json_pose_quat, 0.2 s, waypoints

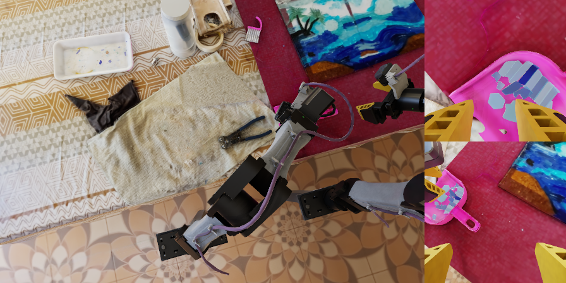R 263 -367 138, 49 36 -80, 58 -82 -1, 84. L 295 -179 34, 38 -31 -88, -65 -76 -1, 39. Camera 129 131 802, 18 -5 -98, -26 -97 0
{"right": {"position": [0.263, -0.367, 0.138], "rotation": [0.102, -0.903, -0.286, -0.303], "gripper": 0.084}, "left": {"position": [0.295, -0.179, 0.034], "rotation": [0.081, 0.908, -0.337, 0.236], "gripper": 0.039}}

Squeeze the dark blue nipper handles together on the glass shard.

{"left": {"position": [0.280, -0.161, 0.121], "rotation": [0.089, 0.904, -0.338, 0.246], "gripper": 0.040}}
